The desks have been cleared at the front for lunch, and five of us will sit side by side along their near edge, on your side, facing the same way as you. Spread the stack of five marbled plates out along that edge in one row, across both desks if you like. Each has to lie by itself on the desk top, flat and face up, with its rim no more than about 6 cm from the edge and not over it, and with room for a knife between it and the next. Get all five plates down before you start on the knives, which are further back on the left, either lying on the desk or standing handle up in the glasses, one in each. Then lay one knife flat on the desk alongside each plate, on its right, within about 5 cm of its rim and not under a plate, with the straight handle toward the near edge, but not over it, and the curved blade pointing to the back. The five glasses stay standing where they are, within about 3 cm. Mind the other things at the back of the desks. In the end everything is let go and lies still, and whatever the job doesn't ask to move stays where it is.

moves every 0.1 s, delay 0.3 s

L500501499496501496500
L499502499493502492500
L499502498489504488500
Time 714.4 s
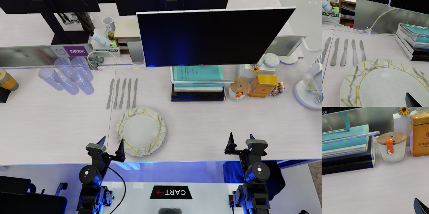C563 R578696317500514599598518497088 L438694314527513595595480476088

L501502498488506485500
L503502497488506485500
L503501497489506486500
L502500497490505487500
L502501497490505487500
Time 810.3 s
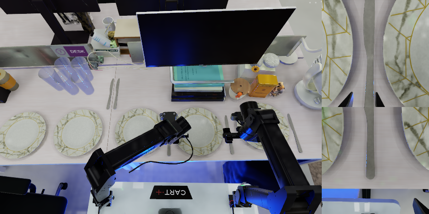C563 R576703311500600499600500501086 L498713319500597525600499501024

R500492495
R500493495
R500495497
R500497499
R500498500
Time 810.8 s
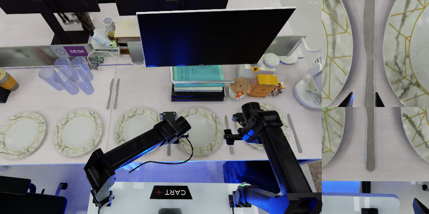C563 R576700309500600499600500501086 L498713319500597525600499501024

hold
hold
hold
hold
hold
L498500504
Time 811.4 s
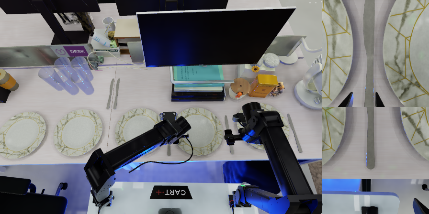C563 R576699308500600499600500501086 L498713319500597525600499501024

L494500515
L486500532499500500500
L478501546
L467504556497501501500
L457504562496503500500
L446505566496503500500
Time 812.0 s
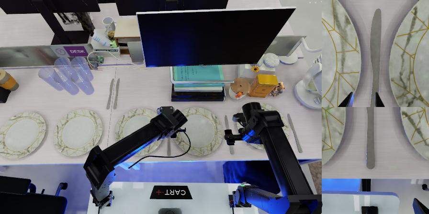C563 R576699308500600499600500501086 L494711328500596526600499503024

L436505565497504500500
L428506561498505499500
L422507554499505499500
L422507545500505499500
L427506534500505499500
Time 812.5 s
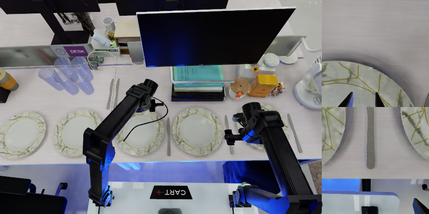C563 R576699308500600499600500501086 L468712360500597524600500504024

L438506525501505499500
L453506516500504499500
L473505510500504498500
L493503504500503498500
L503503501500503498500
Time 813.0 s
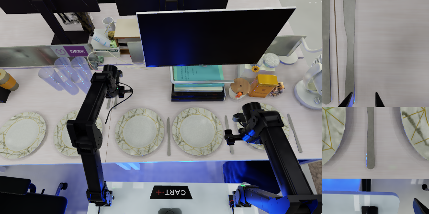C563 R576699308500600499600500501086 L430714378499597525600500502024

L506503501
L505503501
L504503501
L504503501
L503502501
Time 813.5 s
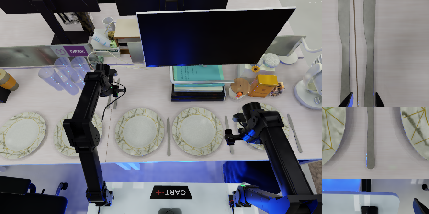C563 R576699308500600499600500501086 L425714380500597525600501500024

L502502501
L501502500
hold
hold
hold
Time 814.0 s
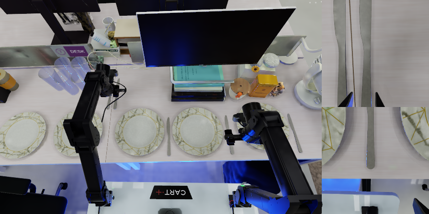C563 R576699308500600499600500501086 L426714380501597525600499499024

hold
L499510503
L499520505
L499525506
L500523507
L500517507
L500513505
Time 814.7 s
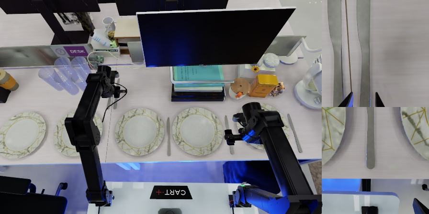C563 R576699308500600499600500501086 L426720381501597524600499499024

L500509503
L500507503
L500504502500499500495
L500502500500499500495
L500502500500500500477
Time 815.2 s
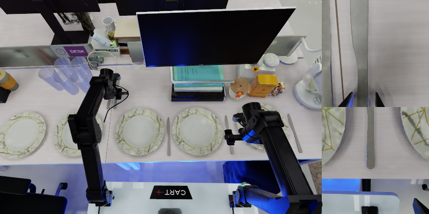C563 R576699308500600499600500501086 L426727383501597525600499499024

L499502499500500500479
L499502498499500500490
L500502498499499500490
L500502498499500500490
L500492499
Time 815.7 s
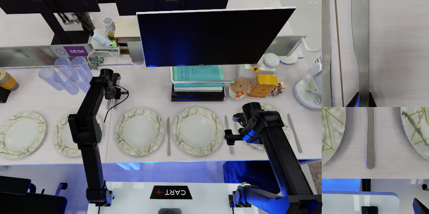C563 R576699308500600499600500501086 L426727383501597526600499499011

L500482499
L500471497
L500465496
L500473497
L500483500
L500492501
L500493501
